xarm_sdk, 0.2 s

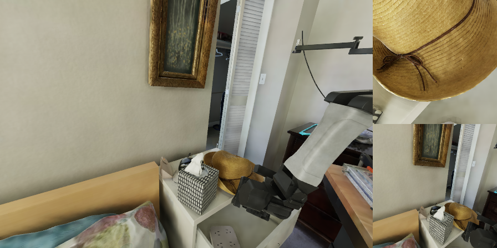R 432 54 20, 45 -68 -58, -89 -29 -35, 70. Camera 441 535 482, 42 -85 -33, -89 -46 5
arm.set_servo_cartesian([432.3, 53.8, 19.9, -149.1, -47.3, -95.8])
arm.set_gripper_position(799)

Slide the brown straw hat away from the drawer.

arm.set_servo_cartesian([414.9, 33.3, 57.6, -171.0, -52.5, -74.8])
arm.set_gripper_position(748)
